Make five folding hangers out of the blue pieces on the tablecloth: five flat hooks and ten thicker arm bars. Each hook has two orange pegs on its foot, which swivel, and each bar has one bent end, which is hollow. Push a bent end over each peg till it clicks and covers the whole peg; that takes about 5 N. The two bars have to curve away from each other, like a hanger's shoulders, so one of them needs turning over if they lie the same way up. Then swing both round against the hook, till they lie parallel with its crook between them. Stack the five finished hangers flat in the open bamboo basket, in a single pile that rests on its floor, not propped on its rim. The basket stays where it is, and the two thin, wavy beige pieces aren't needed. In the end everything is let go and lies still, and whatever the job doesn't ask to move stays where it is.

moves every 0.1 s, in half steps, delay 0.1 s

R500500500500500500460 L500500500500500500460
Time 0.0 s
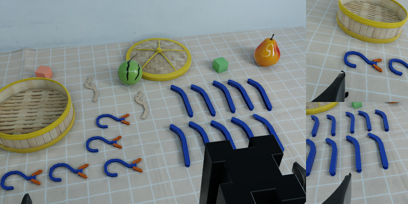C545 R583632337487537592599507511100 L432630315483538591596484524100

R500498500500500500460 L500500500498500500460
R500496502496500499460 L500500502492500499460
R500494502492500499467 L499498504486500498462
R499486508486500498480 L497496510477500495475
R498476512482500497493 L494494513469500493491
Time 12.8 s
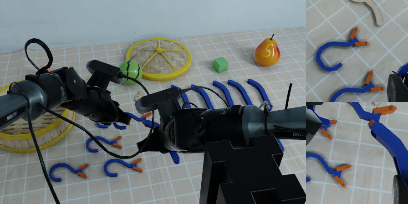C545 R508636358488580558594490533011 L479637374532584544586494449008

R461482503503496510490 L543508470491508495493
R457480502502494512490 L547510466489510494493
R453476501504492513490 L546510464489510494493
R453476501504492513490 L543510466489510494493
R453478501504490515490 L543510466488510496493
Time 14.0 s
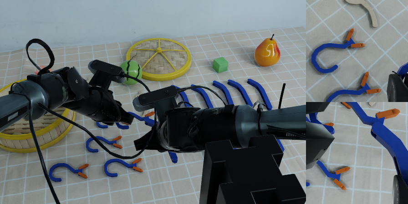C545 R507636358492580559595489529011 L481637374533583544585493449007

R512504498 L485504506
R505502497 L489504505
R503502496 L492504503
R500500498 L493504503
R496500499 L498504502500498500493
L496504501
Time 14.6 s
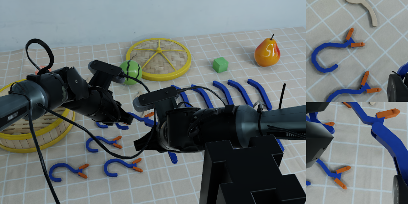C545 R507636358491581558595489529011 L481637374533584543585493448007

L496504501
L496504501
L496504501
L496504501
L494504501
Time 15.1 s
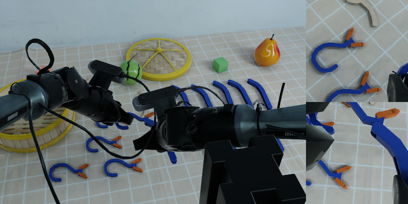C545 R507636358492581558595489528011 L481637374533584543585493448007

L496504501
L496504501
L498504502
L498504502
hold
R500500500502498502521 L500502500
R500500500502500502521
R502500500500500500516
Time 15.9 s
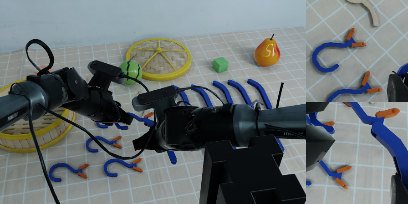C545 R507636358492581558595489528029 L480637374533583544586493449007

hold
R503486492
R505474482
R515464478
R522460477498500498500
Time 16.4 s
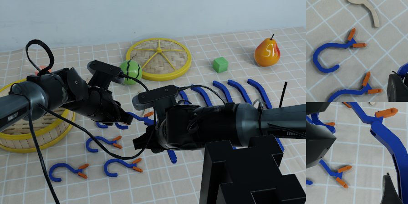C545 R507633357491581558595490528031 L480637374533583544586493449007

R549476495491502491500 L501500496
R575494513486504484500 L501498494496498497493
R612508534477506478500 L504488484493490491493
R642518549469508475500 L510478475488484482493
R660528553463510478500 L517460454481470467493
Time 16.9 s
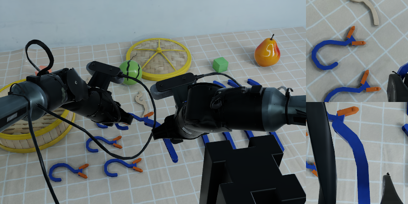C545 R523631361501587550595484527031 L481636373534584543588489454007

R664534552458512482500 L523444439472458454493
R662544552455514489500 L532424420461444436493
R658550551452514495500 L538412406452436426493
R648558550455512506500 L541402395441432417493
R640562552456512512500 L542398389436432412493
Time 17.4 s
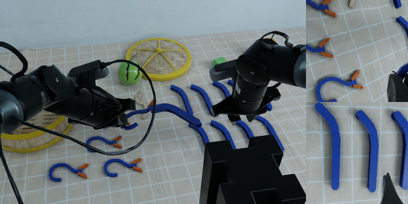C545 R559640374512597520597484520031 L486621357551577539584445497007

R617556545465508517500 L543394385428438411493
R598550538473506518500 L543390383424444408493
R563534525484504516500 L546386379418452409493
R538522518490502513500 L546384377414460409494
R515510510495500507500 L546382377412470411493
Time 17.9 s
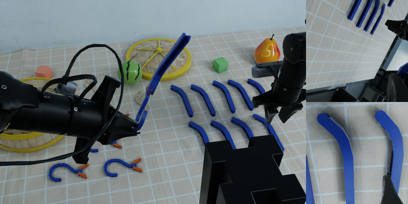C545 R580649381503600502599496515031 L495599334578554532527425560007

R501502504495500505500 L546384377414478413494
R496500501 L540394389420488424494
L537402400429496433494
L527424423445502450494
L521442440459506462494
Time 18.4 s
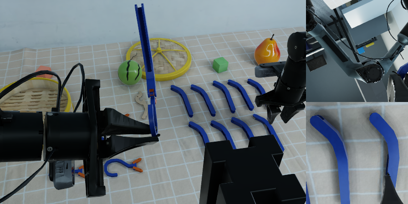C545 R580650382502600501599498516031 L502579313595523523486465593007

L514462462475506476494
L510476473486506486494
L507486483495504493494
L504490486499504496494
L503492490
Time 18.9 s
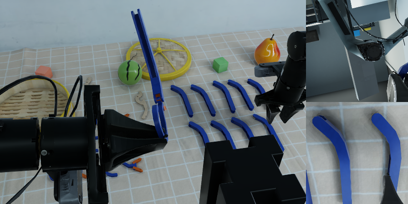C545 R579650382501600500599499515031 L504575309597517519485477596007

L503492492
L503492492
L503492492
L501494494
L501496494
L501498496
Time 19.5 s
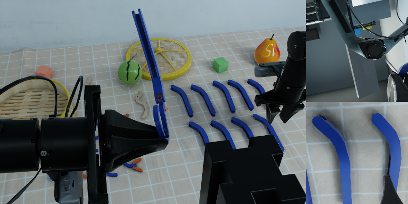C545 R579650382501600500599499515031 L504574308597516518485477596007

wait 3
R500514500
R500528498
R501550496502502500500
R501568494
R501560496
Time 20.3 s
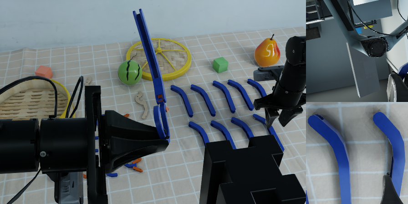C545 R579656381501600500599499515031 L504574308597515518486477596007

R500544498
R500524500
R500512500
R500508498
R501506496
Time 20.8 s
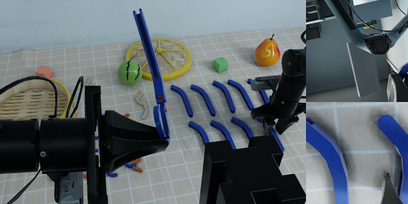C545 R579660381501600500599499515031 L504574308597515518486477596007

R501506496
R501506496
R500504498
hold
hold
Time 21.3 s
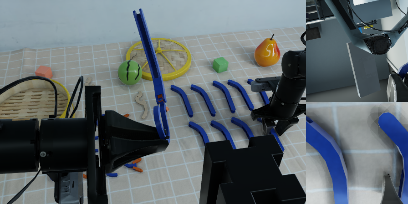C545 R579661381501600500599499515031 L504574308597515518486477596007

hold
R500500500500502500468
R500500500500502500468
R500500500500502500482
R500500500500500500489
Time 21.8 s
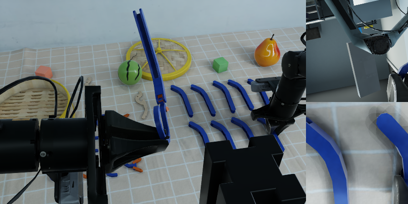C545 R579661381501600500599499515011 L504574308597515518486477596007

R500500500500500500489
R500500500500500500489
R500480500
R500460500
R496438497500498502490
R492420497501496504490
R473426488504486513490
R459438478505478521490
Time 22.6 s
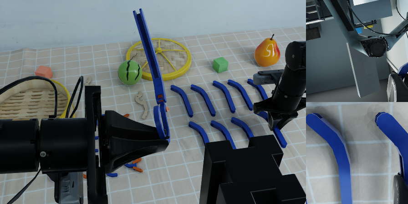C545 R578652380499600501599501515011 L504574308597515518486477596007

R431436462511464534490
R411430445514452544490
R389418431523440554490
R375408425530432561490
R368402420539430564490
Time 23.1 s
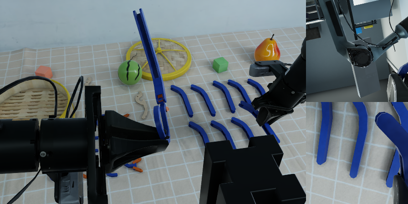C545 R561638370467594507585526546012 L504574308597515518486477596007

R364400418545428563490
R362398418554430562490
R363396416558430563490
R367394416562434563490
R369394416564436562490
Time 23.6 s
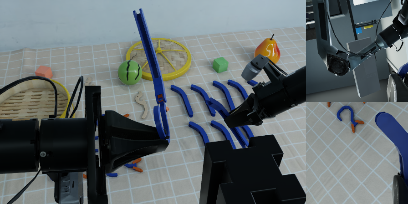C545 R534619354426567511540530587012 L504574308597515518486477596007

R382400424558444557490
R395408430553452552490
R421426444540464542490 L503506507
R440440455532472533490 L504512513502502502494
R462458468521482521490 L505516519
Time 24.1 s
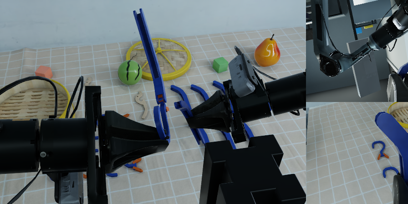C545 R514604343407537503505506600012 L504574308597515518486476596007

R477472476514488514490 L505516521501502504494
R488482484507492509490 L504514517
R494486487503494507490 L503510510
R495488489503494505490 L501506506
R495488489501494504490 L501504506
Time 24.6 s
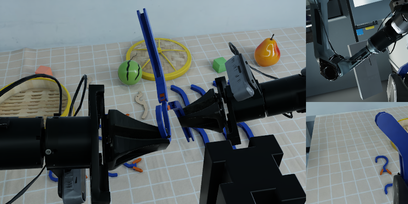C545 R511602342406533502502501600012 L505576310597516517487474596007

R495488489501494504490 L501504506
R495488489501494504490 L501504506
R495490491501496504490 L501502504
R497492493
R498494498
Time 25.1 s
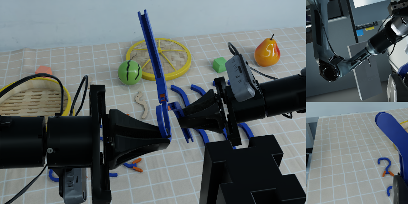C545 R511601341405532500500501600012 L505576310597517517487475596007

hold
hold
hold
hold
hold
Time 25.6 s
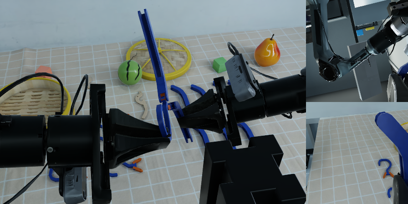C545 R511601340405531500500501600012 L505576310597517517488475596007

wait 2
L501502504500502498494
L505502509498502498494
L505502511499502496494
L506498511497500493494
L505494507499500494494
L503496505
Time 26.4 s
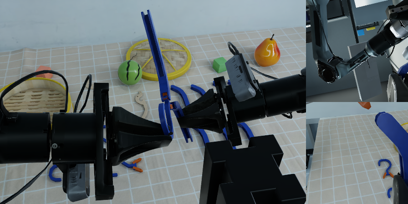C545 R511601340405531500500501600012 L506577312597516516488476596007

L502498502
hold
hold
hold
hold
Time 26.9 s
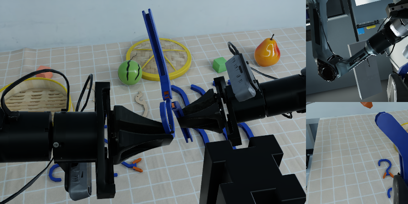C545 R511601340405531500500501600012 L506577312598515516488476596007

hold
hold
hold
hold
hold
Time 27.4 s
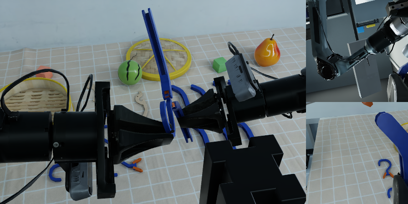C545 R511601340405531500500501600012 L506577312598515516488476596007

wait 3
L499504506
L501508510498500502494
L500508512
L501508510
L501506510
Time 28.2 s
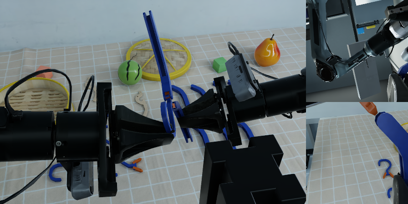C545 R511601340405531500500501600012 L507578313598515515488478597007

L501504510
L501504510
L501504510
L501506510
L501508510500500502494
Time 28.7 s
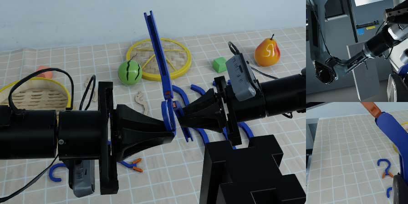C545 R511601341405531500501501600012 L507579314598515515488477597007

R499500496 L500508512
R499500496 L500510512
R499500496 L502510512
R499498494 L502510514
R501496494500502498490 L501506510
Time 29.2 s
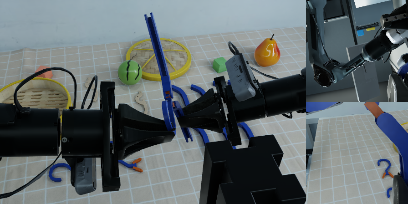C545 R511601340405531499500501600012 L507581317597517515489478597007

R503494496501506496490 L499502504
R498486486500502498490 L499510510497498504494
R494482475498496502490 L495520518493496507494
R491474464499490506490 L493528521491492509494
R486466456499486510490 L490534525490490511494
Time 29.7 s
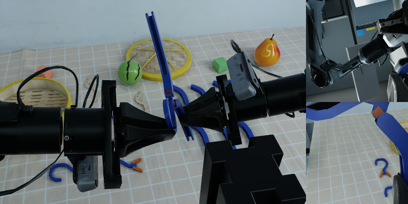C545 R511600340405533503503501600012 L507581317598516515489476596007

R485464449500482512490 L490540527488490510494
R486458445500480514490 L490544529488488512494
R486460445502480512490 L490544529488488512494
R487462448502480512490 L490542529488488512494
R488466454503482510490 L490538529488488510494
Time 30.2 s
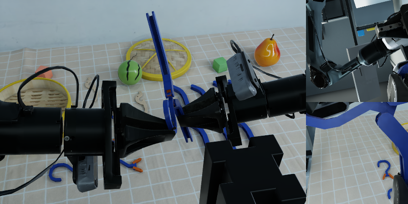C545 R511599339405532502503501600011 L507581317597516515489476597007

R488466454503482510490 L490540529488488510494
R494482471501488506490 L493524517491492507494
R498496488500494502490 L497508504495498503494
R502506498500498500490 L499498496496500501494
R505516509499502496490 L502488488498504498494
R505514509 L502490488
R505514509 L501492494
R503512505 L501494496
R502508500 L500498498
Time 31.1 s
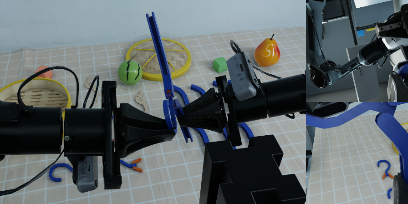C545 R511599339405532502503501600011 L507581317597516515489477597007

R502506498 L500500500
R502504498498500498490 L500502502498500502494
R502504498
R502504500
R502504500
R502504500
R502504498
R502504498
R502504500
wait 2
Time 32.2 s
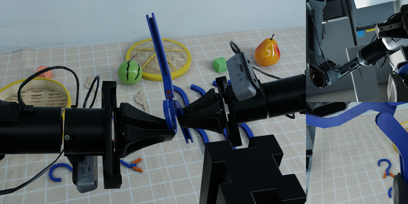C545 R511600339405533502503502600011 L507581317597517515489478597007

hold
hold
R500500500500500500521
R500498500500500500521 L500500502
R500498500500500500515
hold
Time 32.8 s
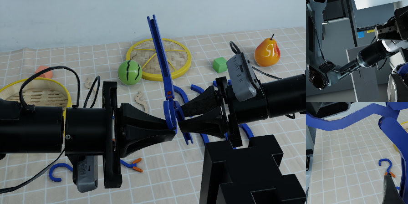C545 R511599339405533501502502600031 L507582317597518515489479597006

R514496502
R530492502
R536510501504504488540
R538532501507506477540
R524544503508508475540 L500498500502500500494
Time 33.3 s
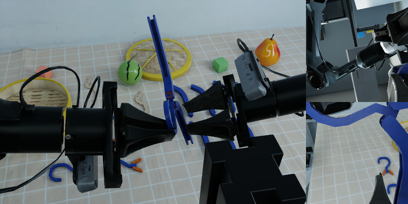C545 R515599338407536502501498600064 L507582317597518515489479597006

R511548508505508477536 L500498500504500501494
R505536509502508484523 L495502505513502508494
R503524507499506492509 L493504509522504513494
R503516507499506496500 L485512518541508526494
R501512504 L478520525553512536494
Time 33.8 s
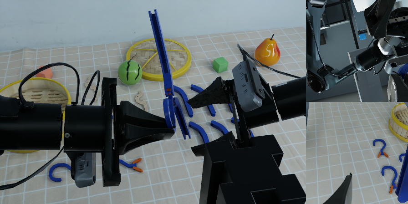C545 R517604339411545506503494600099 L506582319596522515492468594006

R501512504 L471528534572518549494
R503512505 L464534539583524558494
R504508503 L461542545592532566494
R502504502 L457548546593538568494
L457556548593544570494
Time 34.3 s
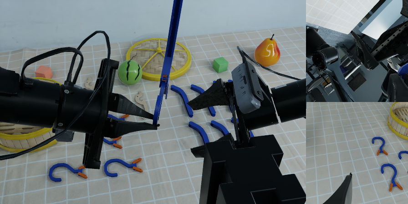C545 R517605339411546507505495600099 L500587327586548519528425560006

L457558548593548572495
L458564551593552572495
L458566555591556572495
L460568555585558571495
L460570553579558570495
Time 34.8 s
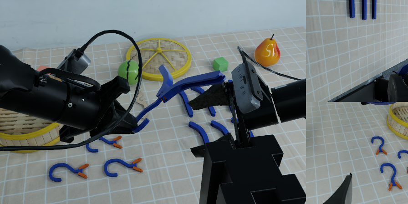C545 R517605339411546507506495600099 L491599336565571529575435491006

L465566545568552564495
L468562540557546557495
L475548531542536542495
L482538524530526533495
R490502501 L490524515517516521495
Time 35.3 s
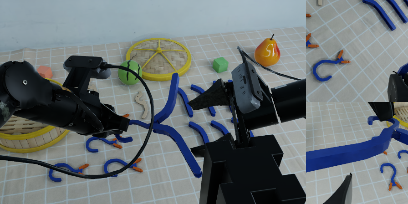C545 R517605339411546507506495600099 L485609343549578539582475448006

R482504501 L495516509510508512495
R459508502 L497512504505504505495
R440512508 L497510504
R424512511 L498508502
R415508514 L498508502
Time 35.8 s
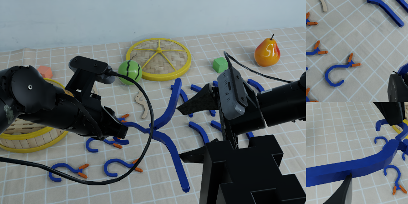C545 R509608338412548506504495600099 L484611344547579540580481444006

R411506513 L500506502
R409508513
R418506510
R426504510
R449500507
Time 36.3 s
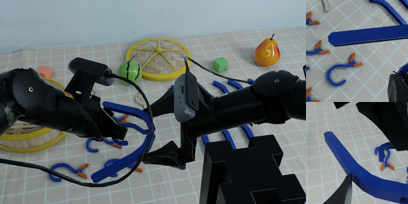C545 R494612340412548507506496600099 L484612344546579540581482444006

R465498505
R479494503501500504467
R485494504501498504467
R489492505501500504480
R490492501501498504494
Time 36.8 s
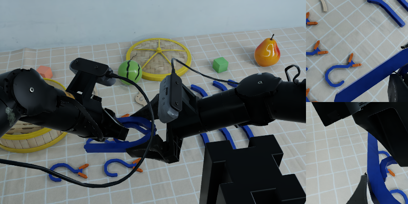C545 R490613341412547508507496600072 L485612344547579540580481444006

R492492501501496504494
R492492499500496502494
R492492499500498502505
R494492499
R496492497
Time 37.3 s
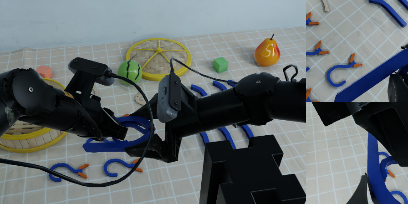C545 R489613341412547508506495600071 L484612344546579541581482444006

R496494497
R496494497
R496494497
R498494498
R498494498
R498494498500498502526
R498494498500498502526
R500500498500500500515
R506512503
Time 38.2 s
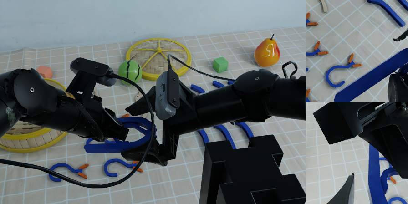C545 R488610340411545506504495600096 L485612344547579540580482443006

R507512505 L496500501
R507512505
R507510505
R526498502
R544484500
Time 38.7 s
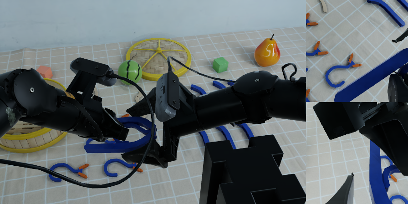C545 R489611340411546506505496600096 L485612344547579540580482443006

R561474499498502498460
R572472494497500495460
R557494498488502486460 L498500502
R540514504479506477471 L495502503500498502495
R536538519469518461484 L482506514499494504495
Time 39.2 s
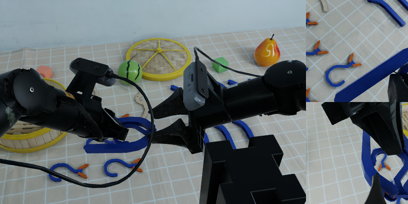C545 R500608341414550507509501600040 L485612344546579540580481444006

R540546534462528452495 L470510524499492504495
R551566550458548439500 L443520546497488508495
R562580557457562431500 L422526562496484512495
R573590569468580431500 L400534579496482514495
R580596576478592430500 L386538589494482513495
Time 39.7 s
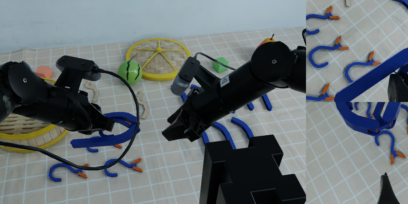C545 R511620349444582512545518588035 L473617353538583541587483454006

R583598585498600445500 L375542595494484513495
R586598589514604456500 L371542597494488513495
R582592589530592476500 L371542597496490512495
R576588588538582491500 L373542597498494512495
R560572575538560505500 L375540595502496512495
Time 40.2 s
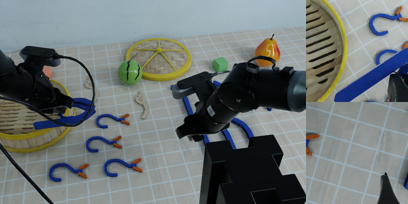C545 R529640364489591541593494537035 L445627374527587541593488465006

R543558563534542513500 L377540595504498513495
R526540544524524514500 L386536587506500511495
R516528531516514512500 L396532580506502511495
R509516520509506505500 L420546561507504509495
R505510511506502503500 L443562546507504509495
